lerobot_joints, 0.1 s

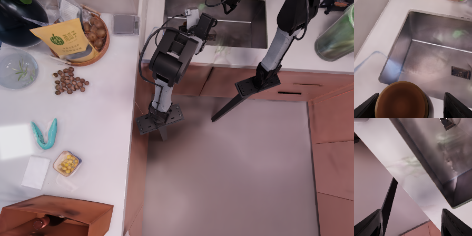R joints 9 105 94 -80 0 -24, 334 -201 304, 0 -1 -100, 54 -84 1, 56. L joints -48 104 52 7 -33 -28, 354 -15 219, 79 -9 -60, -12 -99 -1, 60. Camera -173 271 1036, 17 -11 -98, -35 -93 4
{"right_j1.pos": 8.7, "right_j2.pos": 104.9, "right_j3.pos": 94.5, "right_j4.pos": -80.0, "right_j5.pos": 0.4, "right_j6.pos": -23.8, "right_grip.pos": 57, "left_j1.pos": -48.5, "left_j2.pos": 104.3, "left_j3.pos": 51.7, "left_j4.pos": 7.2, "left_j5.pos": -32.5, "left_j6.pos": -28.0, "left_grip.pos": 61}

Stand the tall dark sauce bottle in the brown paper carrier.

{"right_j1.pos": 8.7, "right_j2.pos": 104.9, "right_j3.pos": 94.5, "right_j4.pos": -80.0, "right_j5.pos": 0.4, "right_j6.pos": -23.8, "right_grip.pos": 58, "left_j1.pos": -48.2, "left_j2.pos": 104.1, "left_j3.pos": 51.0, "left_j4.pos": 7.8, "left_j5.pos": -32.3, "left_j6.pos": -27.6, "left_grip.pos": 50}
